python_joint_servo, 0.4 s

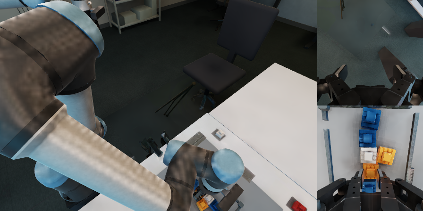R joints -233 -74 120 -136 -90 31, 400 -562 43, 0 0 -100, -100 -10 0, 25. L joints -204 -116 114 -87 -90 19, 327 250 307, -2 1 -100, -68 -73 1, 85. Camera 185 -579 712, 35 54 -77, 84 -55 0
right.servo_j([-4.075, -1.297, 2.094, -2.368, -1.572, 0.545])
right.gripper.move(0.025)
left.servo_j([-3.567, -2.029, 1.990, -1.512, -1.572, 0.328])
left.gripper.move(0.085)

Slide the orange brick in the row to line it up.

right.servo_j([-4.066, -1.296, 2.082, -2.357, -1.572, 0.560])
right.gripper.move(0.005)
